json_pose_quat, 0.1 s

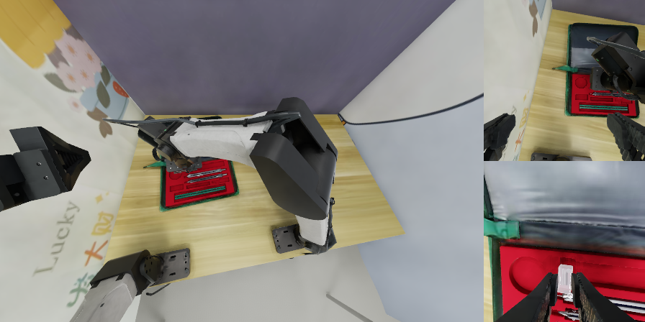R 300 136 44, 23 17 -96, 8 -98 -16, 12. L 176 247 334, 61 6 -79, 10 -100 0, 81. Camera 53 13 518, 44 -17 -88, -18 -98 9
{"right": {"position": [0.300, 0.136, 0.044], "rotation": [0.084, -0.989, -0.032, -0.118], "gripper": 0.012}, "left": {"position": [0.176, 0.247, 0.334], "rotation": [0.014, -0.945, -0.046, -0.323], "gripper": 0.081}}

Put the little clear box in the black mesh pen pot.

{"right": {"position": [0.301, 0.137, 0.064], "rotation": [0.095, -0.987, -0.031, -0.124], "gripper": 0.008}, "left": {"rotation": [0.013, -0.945, -0.045, -0.323]}}
